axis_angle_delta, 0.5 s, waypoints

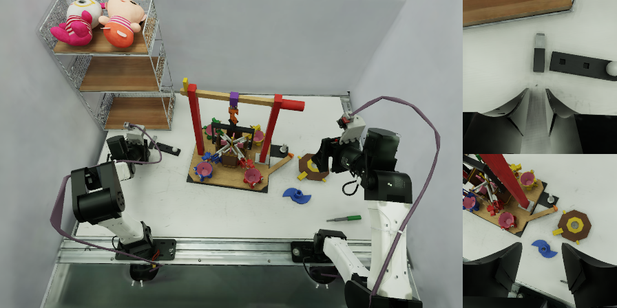R 230 -266 297, 77 31 -56, 32 -95 -8, 60. L 384 373 35, 82 -13 -55, -15 -99 2, 25. Camera -160 31 953, 51 -2 -86, 1 -100 3

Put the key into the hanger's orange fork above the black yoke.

right gripper: 6.0
left position: 0.7 -0.4 0.7; rotation: 0.13 -0.58 -0.80 2.6; gripper: 2.4
